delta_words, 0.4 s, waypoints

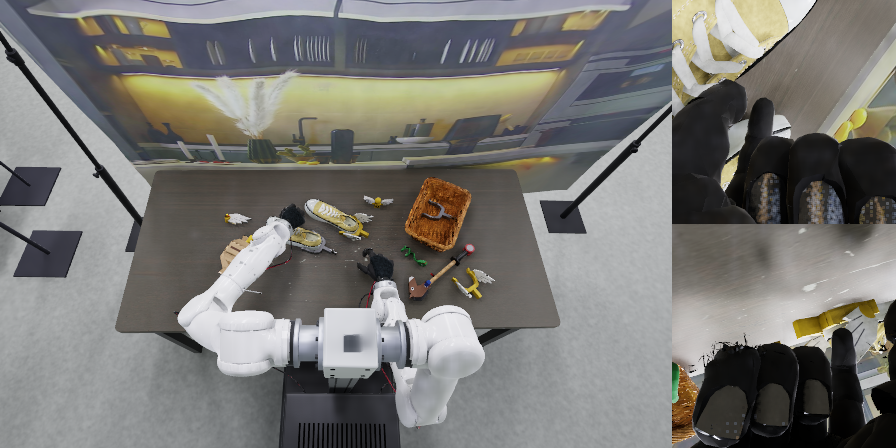R 119 1303 535, -76 49 43, -46 7 -89, 28, tips 1 -137 203, 4 -169 195, 2 -128 109, 15 -127 98, 24 -125 89. L -151 1279 679, -6 99 11, 31 -9 95, 10, tips -6 151 185, -1 160 180, -18 123 105, -6 123 92, 0 126 80. Camera 1347, 1 88 47, 100 -2 0

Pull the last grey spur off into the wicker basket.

R left 42 down 2 away 15 tipnear 3 ccw 6 tipleft 2 open 2t500500500i500500500 L left 11 up 2 near 2 tipaway 1 cw 1 tipleft 1 open 1t500500500
